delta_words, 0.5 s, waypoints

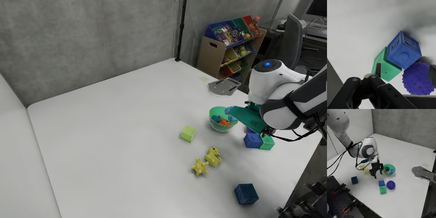R 431 525 465, 34 94 8, -46 9 88, 70. Camera 655, 2 67 75, 100 -4 0

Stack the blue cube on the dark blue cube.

R left 13 down 14 away 26 tipaway 7 cw 29 tipright 9 close 1
